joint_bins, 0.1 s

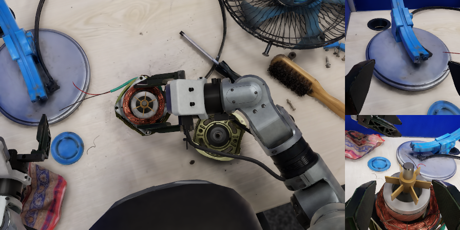R joints -25 -17 12 -10 1 11 64, 256 18 105, 20 94 -27, 98 -17 13, 59. L joints -3 7 32 -30 -2 37 -43, 285 225 84, 93 -22 -31, -21 -98 5, 82. Camera 113 5 709, 19 -5 -98, -25 -97 0

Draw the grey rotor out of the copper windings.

128 128 128 128 127 128 127 161 128 128 128 128 128 128 128 255
